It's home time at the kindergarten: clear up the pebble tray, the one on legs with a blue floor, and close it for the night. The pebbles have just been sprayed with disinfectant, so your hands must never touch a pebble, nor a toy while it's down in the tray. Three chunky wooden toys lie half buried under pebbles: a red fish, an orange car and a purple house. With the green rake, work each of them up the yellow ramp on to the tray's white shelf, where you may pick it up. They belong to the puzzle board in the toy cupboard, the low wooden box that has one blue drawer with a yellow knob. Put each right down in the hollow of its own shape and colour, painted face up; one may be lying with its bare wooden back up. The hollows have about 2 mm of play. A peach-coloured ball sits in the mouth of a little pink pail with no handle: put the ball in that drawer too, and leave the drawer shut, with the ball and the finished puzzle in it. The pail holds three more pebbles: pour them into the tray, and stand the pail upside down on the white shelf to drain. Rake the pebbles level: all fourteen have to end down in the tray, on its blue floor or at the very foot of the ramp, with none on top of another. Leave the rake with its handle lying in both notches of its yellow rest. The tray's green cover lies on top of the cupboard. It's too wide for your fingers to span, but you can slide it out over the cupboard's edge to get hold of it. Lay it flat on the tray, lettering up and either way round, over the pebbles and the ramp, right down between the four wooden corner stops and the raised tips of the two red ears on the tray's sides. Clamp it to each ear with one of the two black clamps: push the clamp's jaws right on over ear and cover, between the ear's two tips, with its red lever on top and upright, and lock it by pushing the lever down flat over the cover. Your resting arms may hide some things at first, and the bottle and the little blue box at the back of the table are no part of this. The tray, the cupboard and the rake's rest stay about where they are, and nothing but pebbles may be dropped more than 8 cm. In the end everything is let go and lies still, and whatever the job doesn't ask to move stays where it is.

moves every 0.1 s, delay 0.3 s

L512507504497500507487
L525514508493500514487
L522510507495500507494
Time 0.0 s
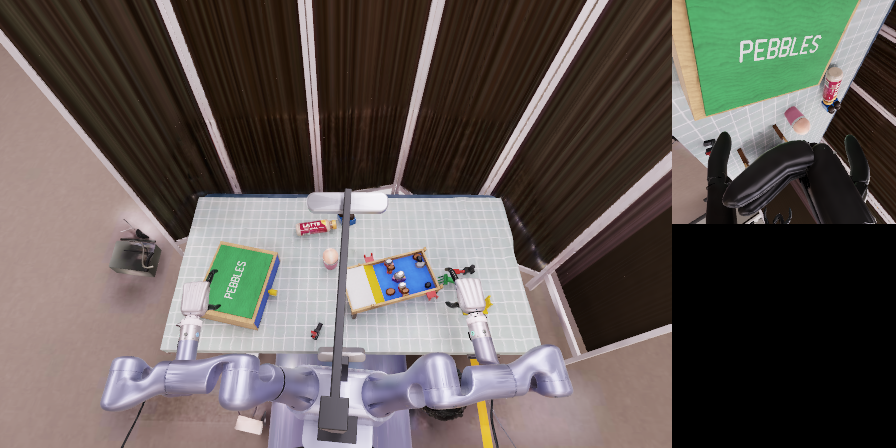C559 R589781354437566541494444583101e618718277 L398780353556568547495446584099e380714278

L520510507495500507487
L524515509493499514487
L523510507495500507495
L522510507495500506488
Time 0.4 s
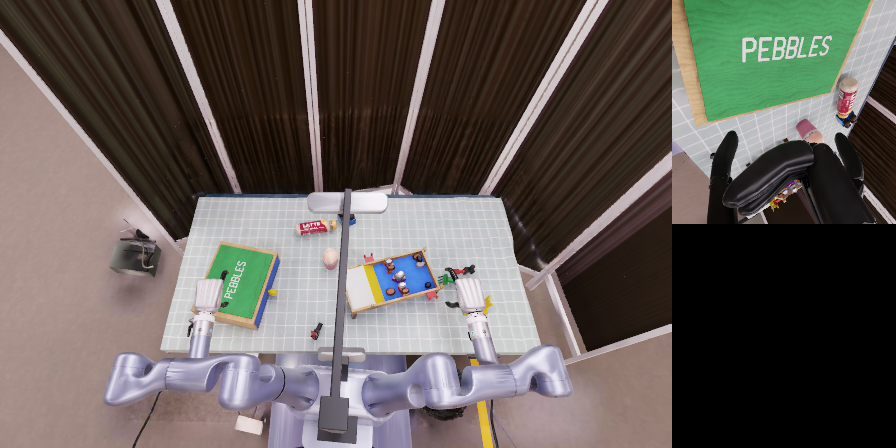C559 R589781354437566541494444583101e618718277 L405784355544580542503452588084e380716281

L524515509493500514487
L523510507496500506495
L521510506495499506488
L523514508493499514487
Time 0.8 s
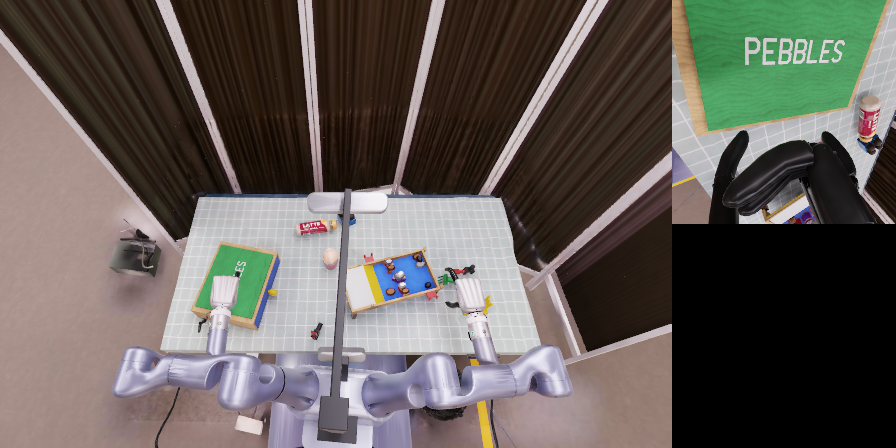C559 R589781354437566541494444583101e618718277 L413790358527590535511461592065e381722286

L533517511491501513493
L529518510490500512500
L526517510489500512500
L524518509489501511500
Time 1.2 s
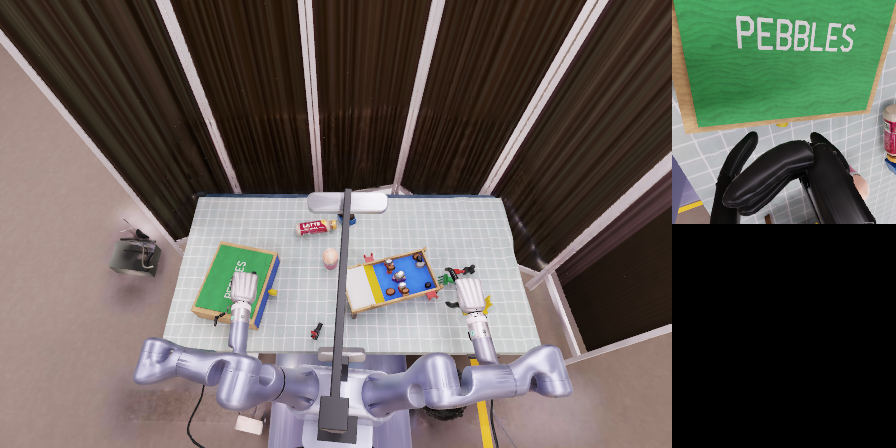C559 R589781354437566541494444583101e618718277 L422795361511596526517472595049e385734294

L521518509488501511500
L518518509487501512500
L516517509486501510500
L514517508486501510500
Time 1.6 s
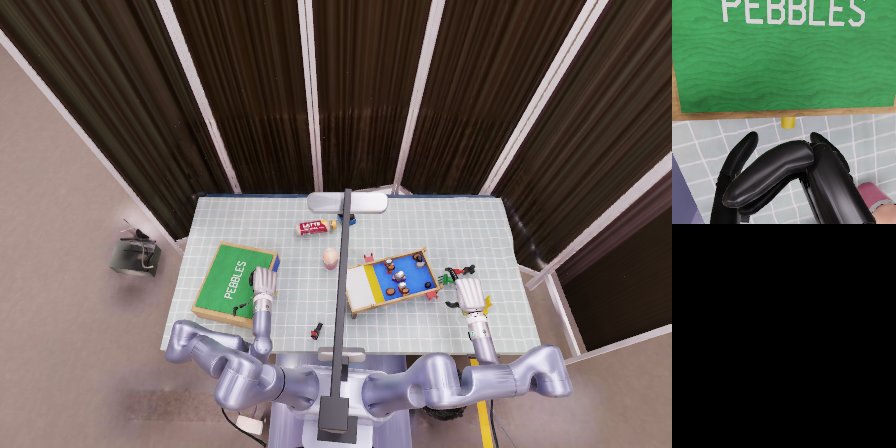C559 R589781354437566541494444583101e618718277 L431802364491599511522491597048e396744308

L511517508485501509500
L510518507484501508500
L507518507484501508500
L508518506483501508500
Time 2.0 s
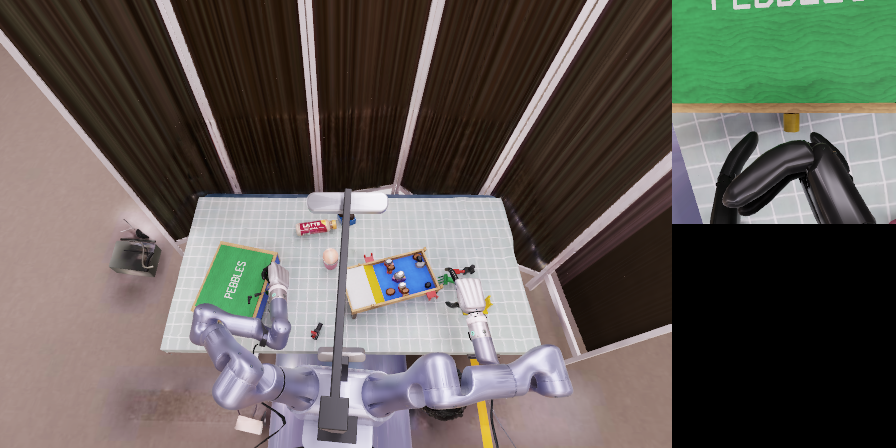C559 R589781354437566541494444583101e618718277 L437811368473595489523518596048e408746320

L506518505484501507500
L506519504485501506500
L501519500490500504500
L500517496495500501500
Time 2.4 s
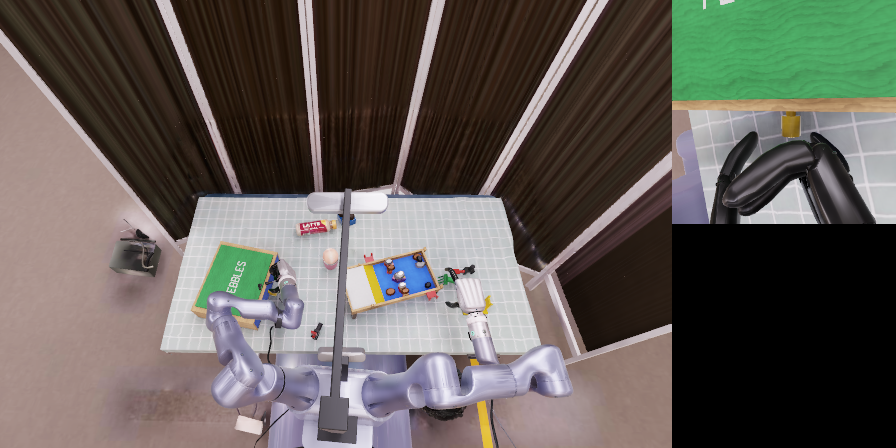C559 R589781354437566541494444583101e618718277 L438817371461587470520540590048e416745327

L497514494496501501500
L497511495497501501500
L497509496
L498508496
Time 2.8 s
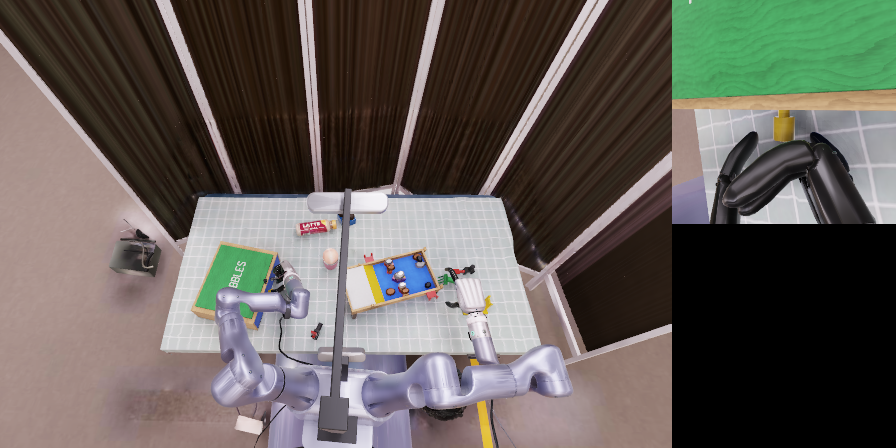C559 R589781354437566541494444583101e618718277 L438824371457581460518551584048e421745329

L498507496
L498507496
L498507496
L499506496
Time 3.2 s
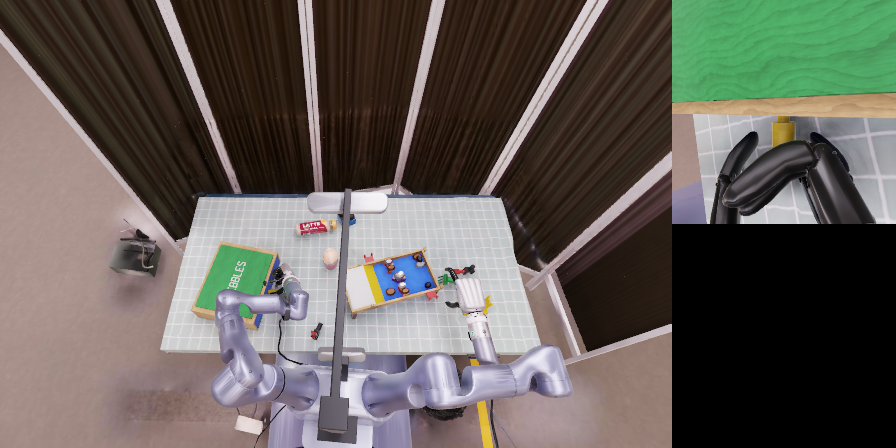C559 R589781354437566541494444583101e618718277 L437827369456580459518553583048e420746328

L500503498
hold
hold
hold
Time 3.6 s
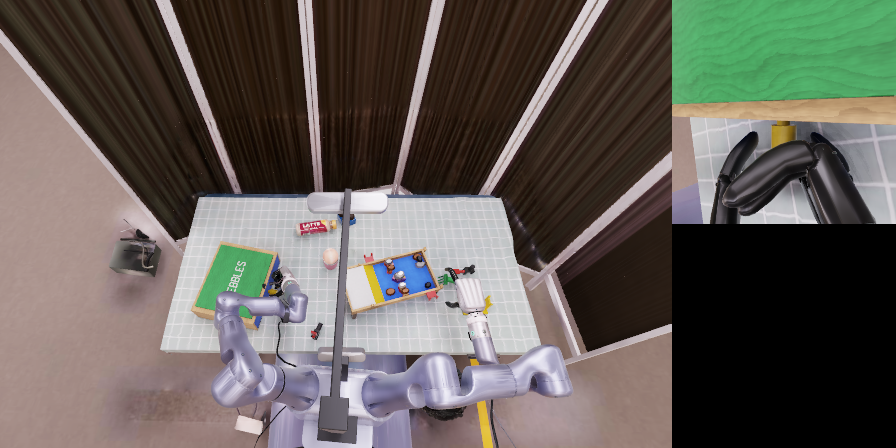C559 R589781354437566541494444583101e618718277 L436829368456580459518553583048e420747327

L500501500500500500480
L500501500500500500480
L500500499500500500494
L500500499
hold
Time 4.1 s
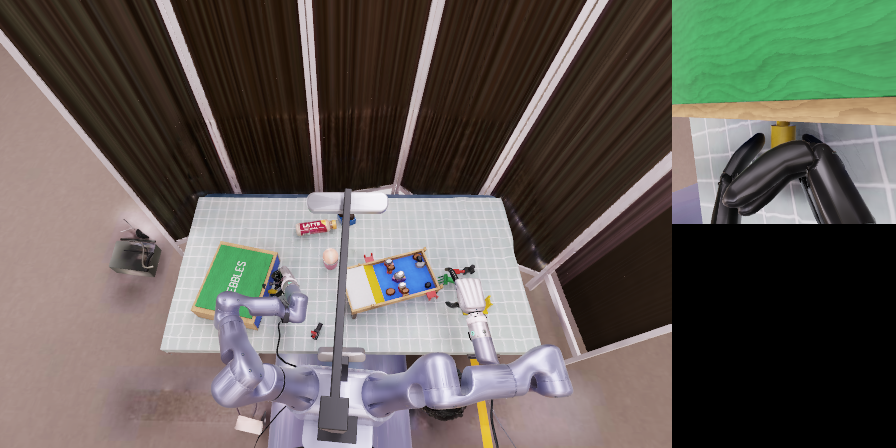C559 R589781354437566541494444583101e618718277 L436829368456580459518553583030e420747327

hold
hold
L500500500500500500492
L500500500500500500492
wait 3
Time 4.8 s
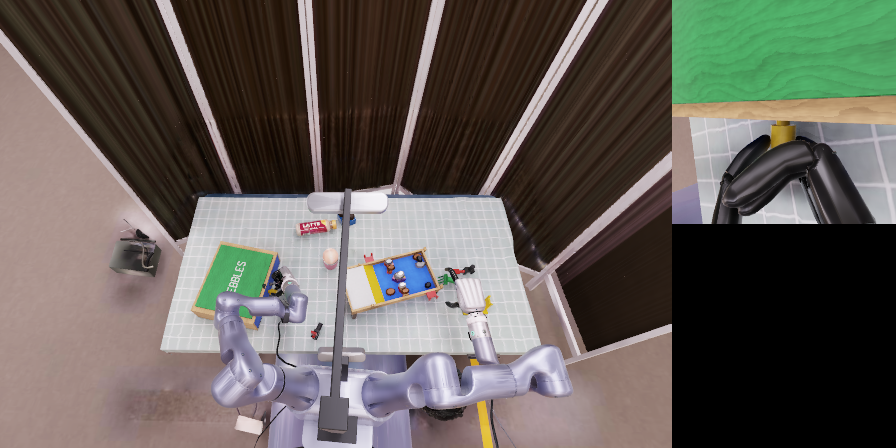C559 R589781354437566541494444583101e618718277 L436829368456580459518553583023e420747327

hold
L500500500500500500482
L500500500500500500482
L500500500500500500482
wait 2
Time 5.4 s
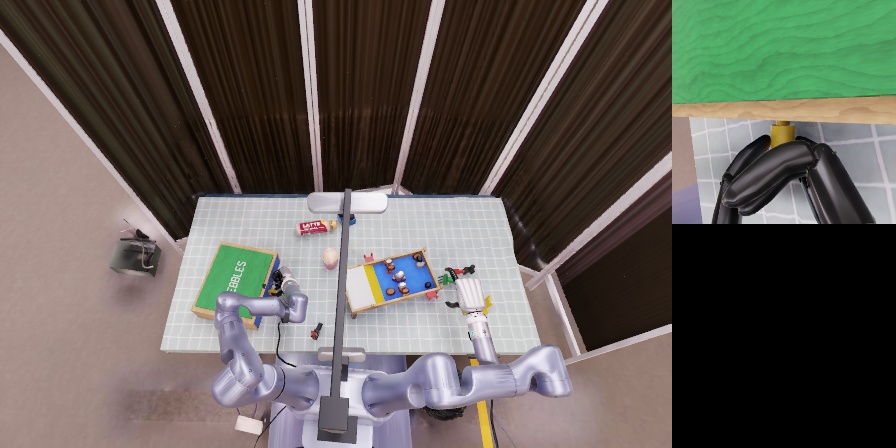C559 R589781354437566541494444583101e618718277 L436829368456580459518553583023e421748328

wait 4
L514500497
L528500494
L536500492
L535500493
L534500493
L532500493
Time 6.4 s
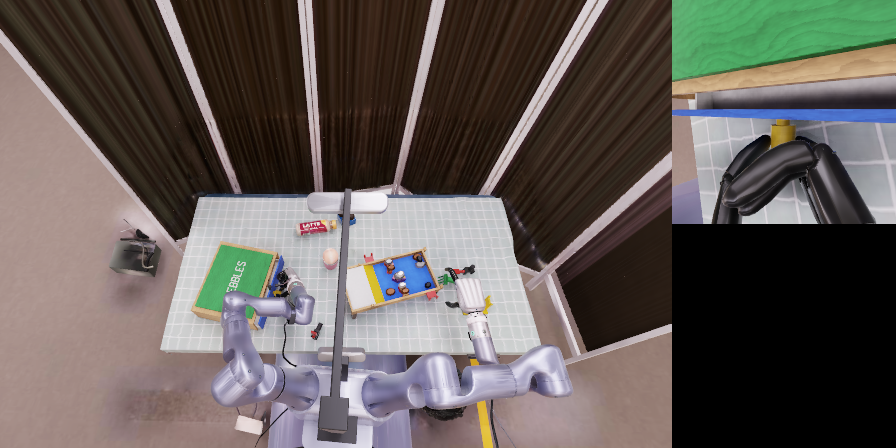C559 R589781354437566541494444583101e618718277 L443829367456580459518553583023e426749328

L522500495
L518500496e519495506
L517500497e519493507
L515500497
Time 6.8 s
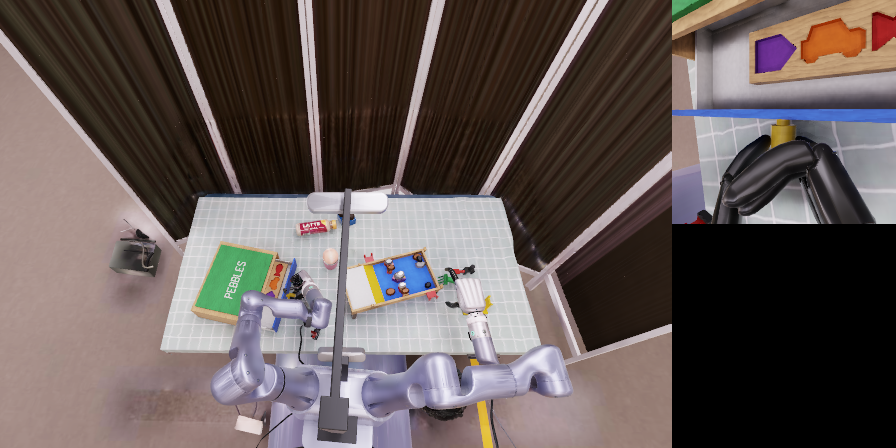C559 R589781354437566541494444583101e618718277 L455829364456580459518553583023e437751330

L512500497
L511500498
L510500498e512493504
L509500498e512491505
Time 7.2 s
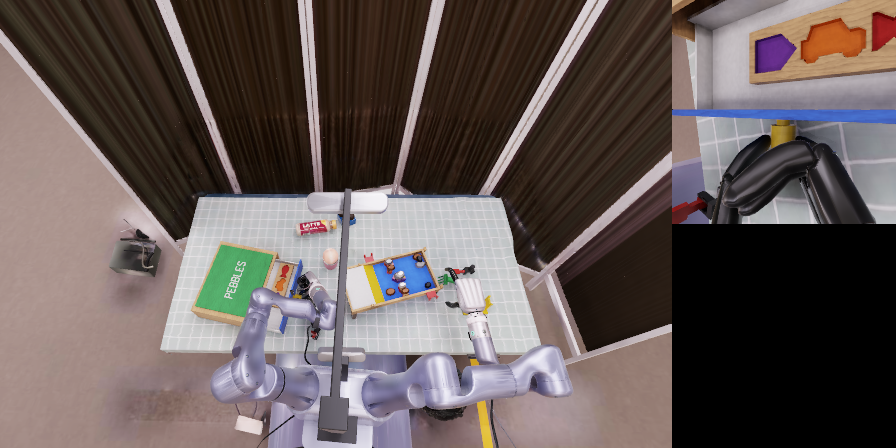C559 R589781354437566541494444583101e618718277 L461829363456580459518553583023e443750331

L508500498
L508500498
L506500499
L503500499
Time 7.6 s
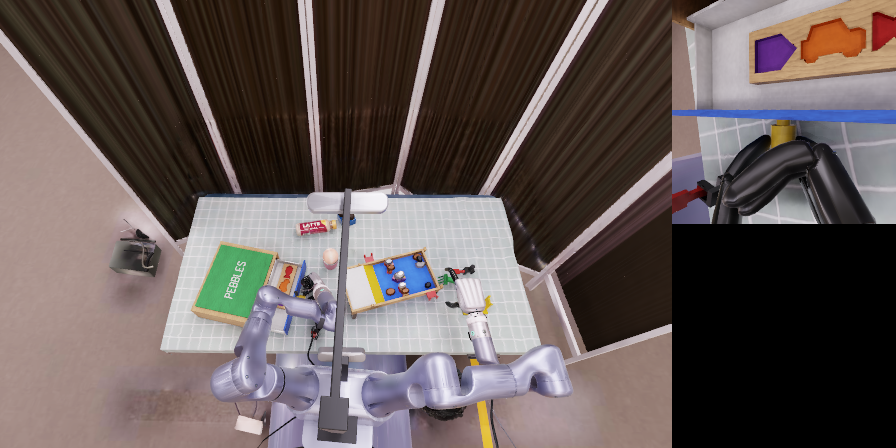C559 R589781354437566541494444583101e618718277 L464829362456580459518553583023e447748332

Le504495503
Le504495503
hold
hold
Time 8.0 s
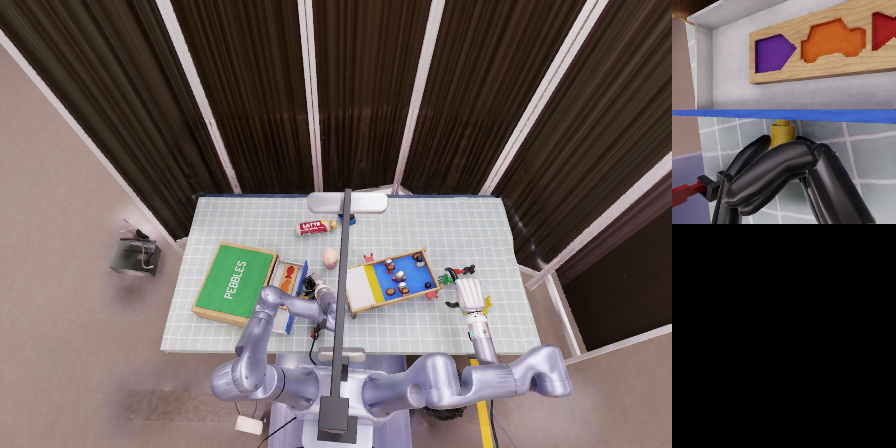C559 R589781354437566541494444583101e618718277 L466829362456580459518553583023e449748332

L501500500500500500523
L500500500500500500523
L500500500500500500518
L500500501500500500506
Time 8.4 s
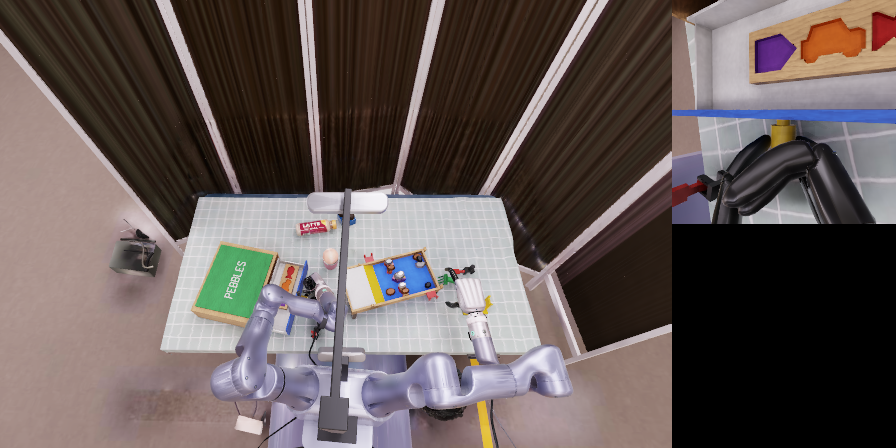C559 R589781354437566541494444583101e618718277 L466829361456580459518553583023e450747333

hold
hold
hold
hold
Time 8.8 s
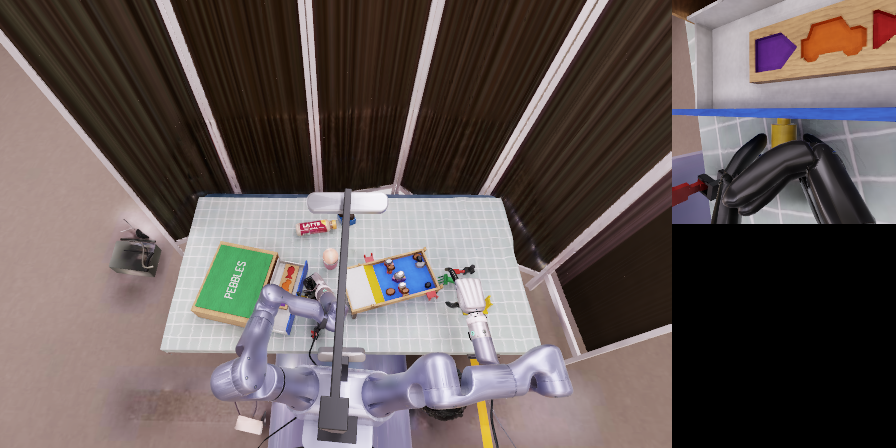C559 R589781354437566541494444583101e618718277 L466829361456580459518553583035e450746333

L506486508
L513473515500501499500
L517470520502503494511
L518473518502505490511
L518476518502508487517e478477510
L518477518503509486514e473478508
L517478518503509485518
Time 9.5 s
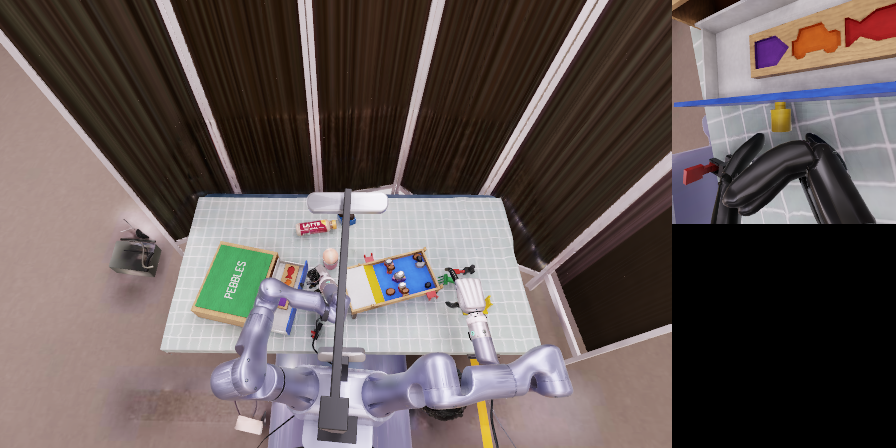C559 R589781354437566541494444583101e618718277 L472820367458582461524551582040e449741336

L518479518503509484514
L517481521503509485518
L516483522503510485514
L514485525504510484513
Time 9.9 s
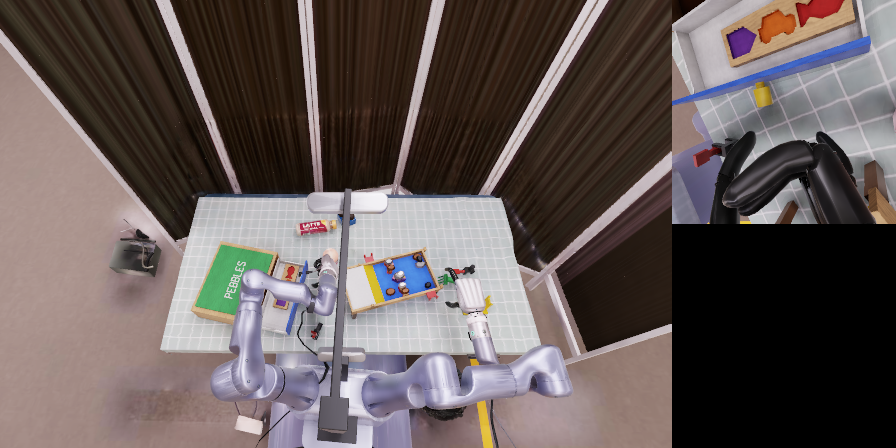C559 R589781354437566541494444583101e618718277 L480811374472591468545542579059e438733338

L513488527504509484509
L509494529504507485506
L505498527504506487500
L502501523504505491500
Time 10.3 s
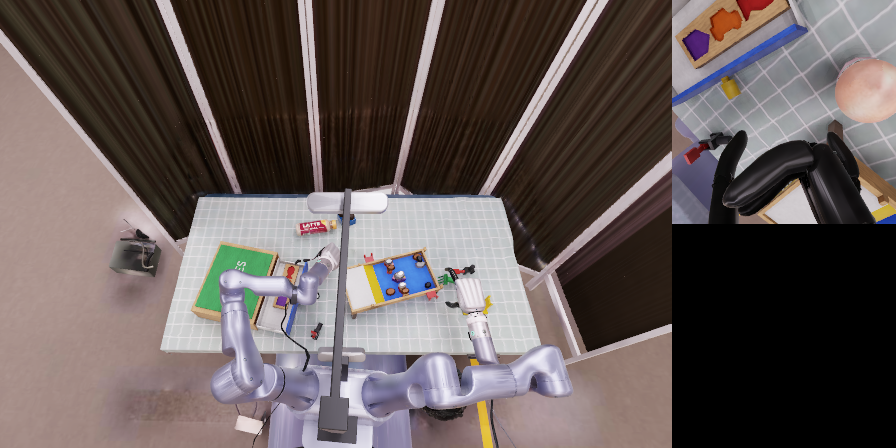C559 R589781354437566541494444583101e618718277 L487805383489596475563526573076e425731337

L503501518503504493500
L502501514502503494500
L502502511502503494500
L502502509501502495500
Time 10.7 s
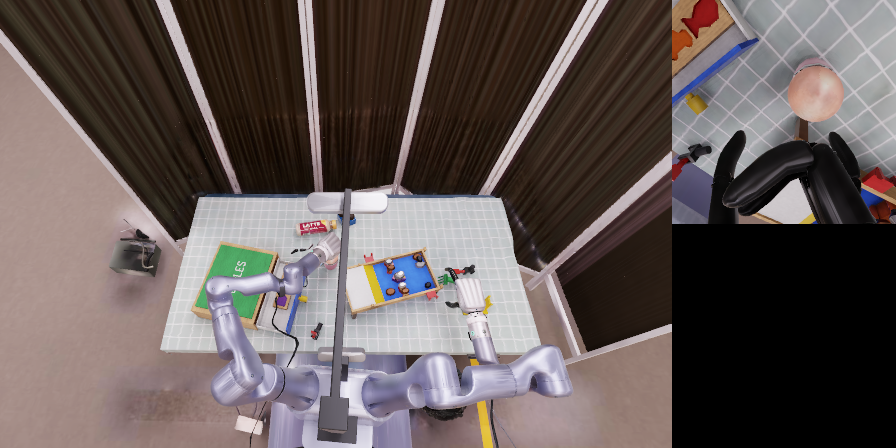C559 R589781354437566541494444583101e618718277 L489804393502598481572512568077e417733333

L502502507501501497500e499501499
L502501507501502497500
L501501507501502497500
L501501507501502497500
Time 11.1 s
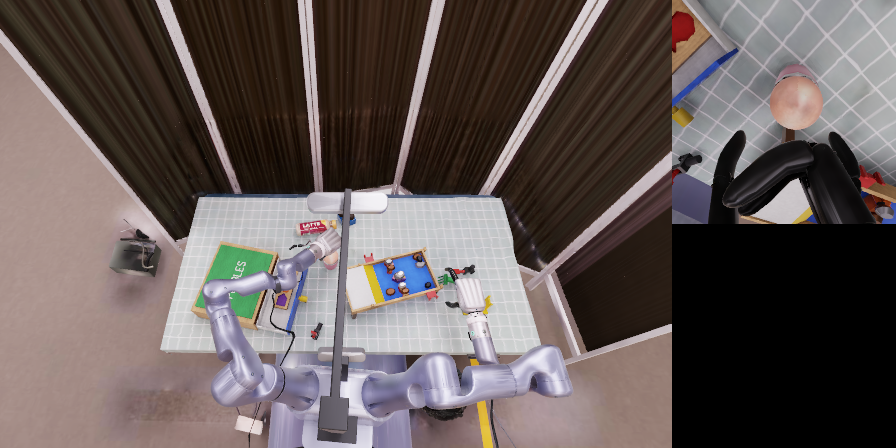C559 R589781354437566541494444583101e618718277 L490804398509598483575505566077e415735331

L500502505
L501501501
hold
hold
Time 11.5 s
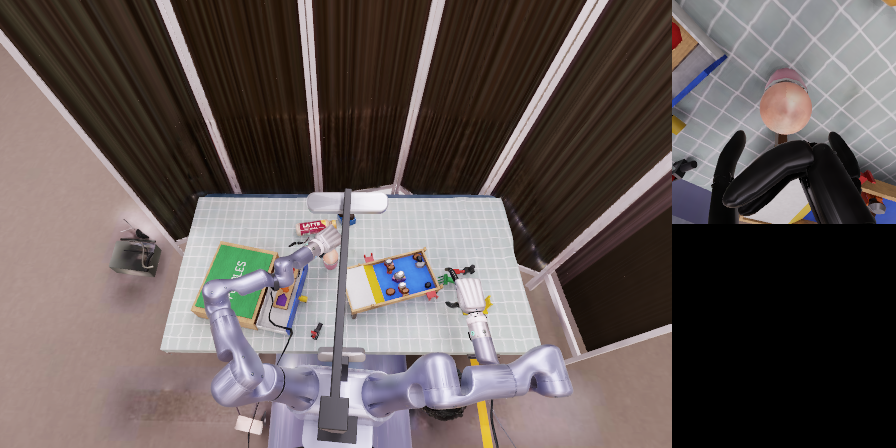C559 R589781354437566541494444583101e618718277 L490804401512598484577501564077e415735331

hold
L501510500
L501518500
L500515499
L500512499
L500512500
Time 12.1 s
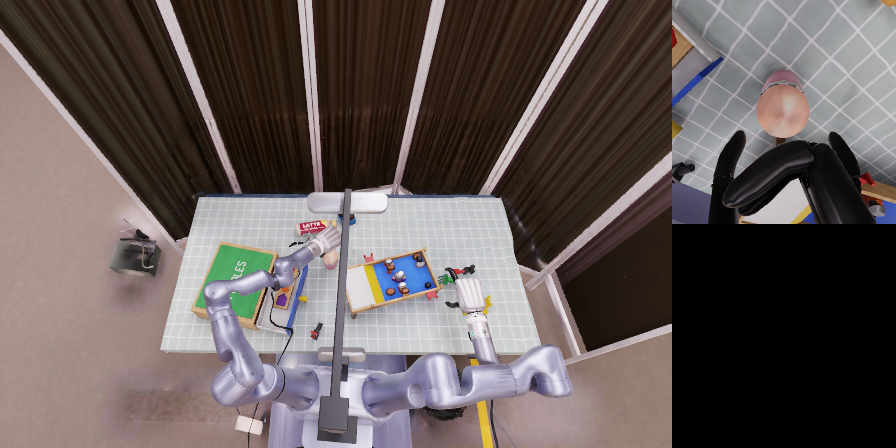C559 R589781354437566541494444583101e618718277 L491807401512598484577500564077e416737331

L500512500
L501509500
L501505500
L500505500
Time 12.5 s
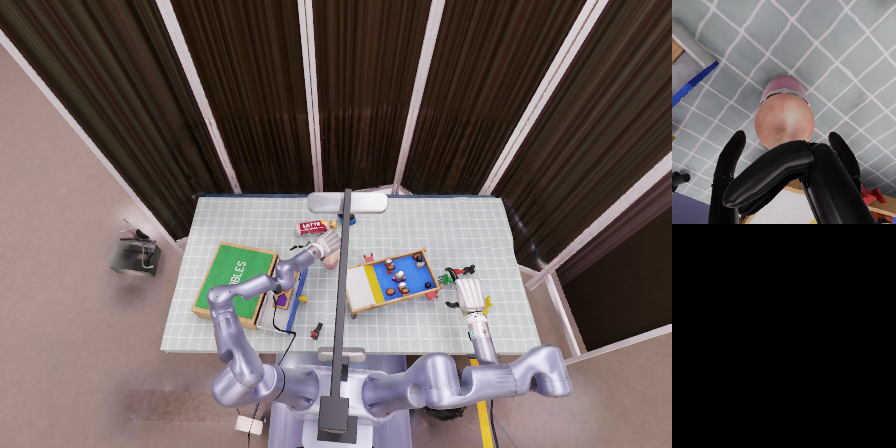C559 R589781354437566541494444583101e618718277 L490812401512598484577501564077e417741329

L500506501
L500508500
L500507499
L500505500
